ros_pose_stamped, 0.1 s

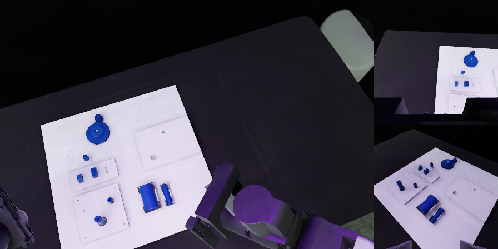R 250 -59 131, 67 51 -54, 61 -80 0, 74. L 340 253 215, 74 1 -68, 1 -100 0, 25. Camera 157 10 761, 39 -16 -91, -40 -92 -1
right_pose: {position: {x: 0.2505, y: -0.0588, z: 0.1313}, orientation: {x: -0.832, y: -0.280, z: -0.453, w: 0.154}}
right_gripper: {position: 0.0737}
left_pose: {position: {x: 0.3404, y: 0.2528, z: 0.2152}, orientation: {x: -0.916, y: -0.005, z: -0.402, w: 0.005}}
left_gripper: {position: 0.0253}

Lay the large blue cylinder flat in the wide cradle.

right_pose: {position: {x: 0.2505, y: -0.0602, z: 0.1329}, orientation: {x: -0.827, y: -0.280, z: -0.461, w: 0.158}}
right_gripper: {position: 0.0740}
left_pose: {position: {x: 0.3404, y: 0.2528, z: 0.2152}, orientation: {x: -0.915, y: -0.005, z: -0.402, w: 0.005}}
left_gripper: {position: 0.0260}
